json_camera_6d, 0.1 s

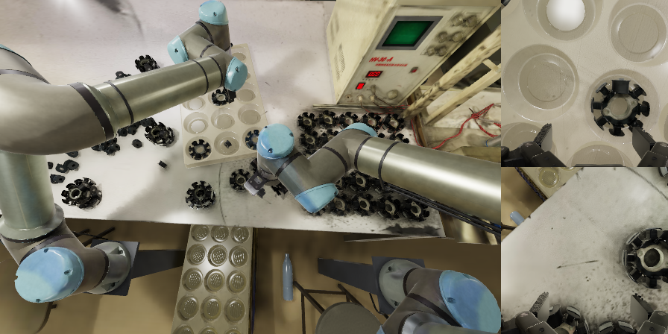R 59 63 703, 1 37 93, -71 -65 27, 87. L -97 -300 837, 1 37 93, -44 -83 34, 87. Camera 745, -1 -37 -93
{"right": {"position": [0.059, 0.063, 0.703], "rotation": [-0.700, 0.665, -0.258, -0.714, -0.647, 0.269], "gripper": 0.087}, "left": {"position": [-0.097, -0.300, 0.837], "rotation": [-0.897, 0.414, -0.155, -0.442, -0.830, 0.340], "gripper": 0.087}}

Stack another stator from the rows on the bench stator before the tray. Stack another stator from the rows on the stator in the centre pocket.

{"right": {"position": [0.128, 0.083, 0.692], "rotation": [-0.693, 0.675, -0.254, -0.721, -0.642, 0.261], "gripper": 0.088}, "left": {"position": [-0.040, -0.257, 0.820], "rotation": [-0.886, 0.434, -0.163, -0.464, -0.820, 0.336], "gripper": 0.088}}
